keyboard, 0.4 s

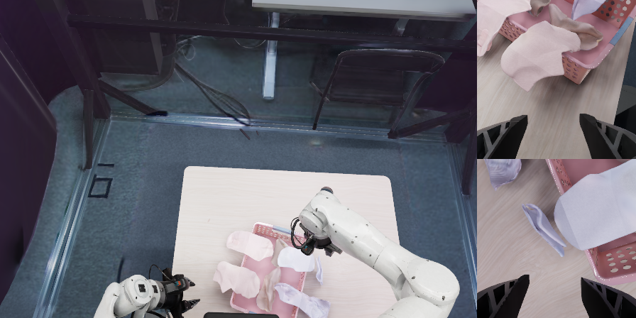R 292 1242 371, 20 97 -11, -72 23 66, 42. L -108 1240 228, 58 79 17, 32 -3 -95, 43. Camera 1398, 2 88 48, 100 -2 0

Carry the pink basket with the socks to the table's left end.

R> a9 f2 w8 i2 q11 l2 x1 L> d20 f2 s3 k1 e3 j2 x1
